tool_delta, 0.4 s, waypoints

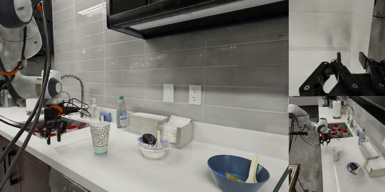R -448 310 812, -2 100 0, -59 -1 -80, 46. Camera 353, 0 11 99, 100 0 0

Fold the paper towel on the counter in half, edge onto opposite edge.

R502505533501501503501
